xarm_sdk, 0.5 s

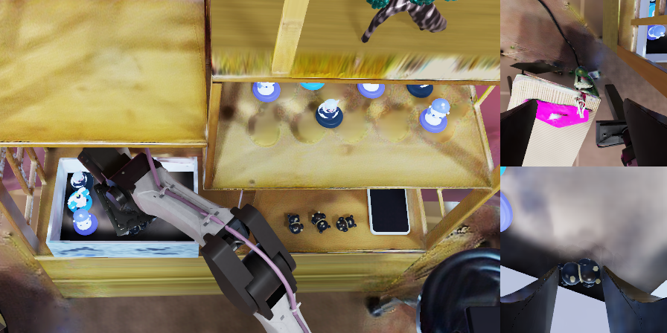R 319 93 34, 24 13 -96, 47 -88 0, 43. L 280 391 308, 45 -4 -89, -3 -100 3, 87. Camera -110 -6 1166, 43 -10 -90, -3 -100 9
right.set_servo_cartesian([318.9, 93.2, 33.7, 179.9, -15.6, 28.0])
right.set_gripper_position(425)
left.set_servo_cartesian([279.8, 390.7, 307.9, 178.2, -27.0, -0.7])
left.set_gripper_position(850)

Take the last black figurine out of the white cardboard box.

right.set_servo_cartesian([280.5, 75.2, 127.7, 179.8, -35.6, 28.0])
right.set_gripper_position(231)
left.set_servo_cartesian([279.9, 390.6, 308.2, 178.3, -27.0, -0.7])
